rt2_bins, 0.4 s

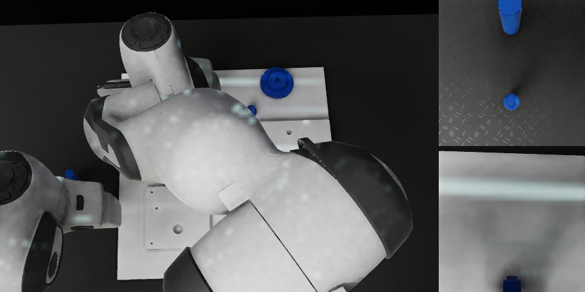R 554 50 29, 0 -1 -100, 1 -100 1, 8. L 346 218 76, 1 0 -100, 0 -100 0, 40. Camera 147 -23 1006, 32 -2 -95, -6 -100 0

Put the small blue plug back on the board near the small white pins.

0 128 128 127 128 128 128 251 128 128 128 128 128 128 127
